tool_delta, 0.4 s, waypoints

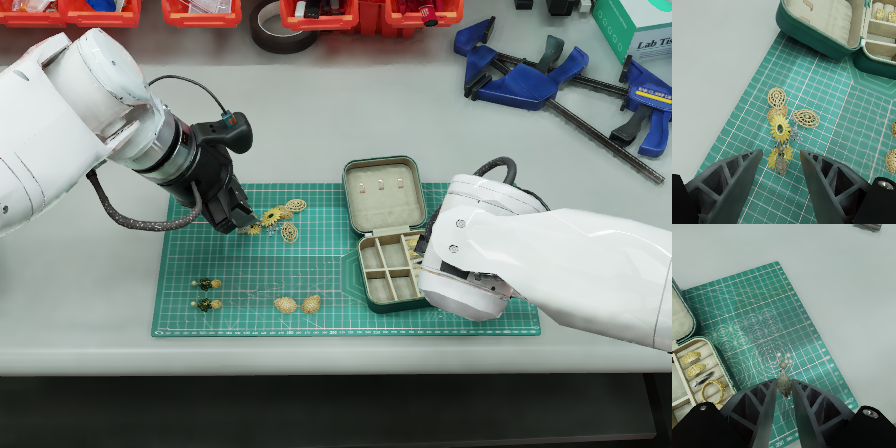R 170 794 481, 20 87 45, 91 0 -41, 11. L -109 801 584, 43 88 18, 41 -1 -91, 30. Camera 850, 0 82 57, 100 0 0

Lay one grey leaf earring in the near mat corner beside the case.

R494524518497500506496 L501499500500500500501
